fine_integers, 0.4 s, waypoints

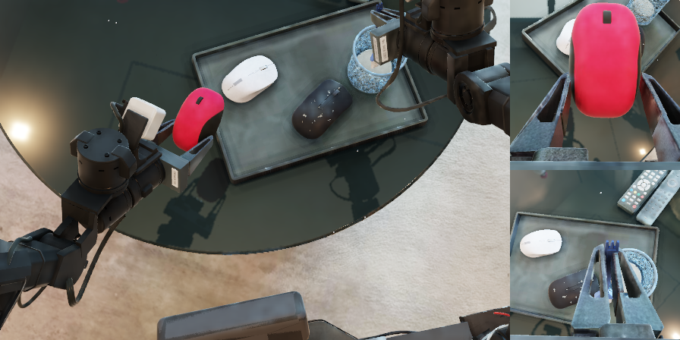R 475 -256 242, 73 28 -62, 26 -96 -13, 6. L 370 39 201, 54 -67 -51, -64 -72 27, 55. Camera 100 -3 1081, 22 -4 -97, -20 -98 0
47479,-25589,24224,-26312,-2666,-12270,560,37000,3916,20119,22315,-6675,10906,5515

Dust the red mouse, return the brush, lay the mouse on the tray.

48204,-27186,23335,-26742,-3294,-12657,0,37025,3903,20163,22285,-6723,10962,1382
